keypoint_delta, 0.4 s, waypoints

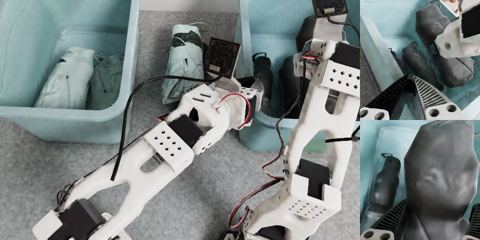R 221 409 274, 17 85 50, 98 -20 2, 63. L 121 371 214, 67 39 63, 74 -40 -54, 0. Camera 563, 1 92 40, 100 -1 0

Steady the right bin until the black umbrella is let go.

R505512509517501489473514488 L499510499
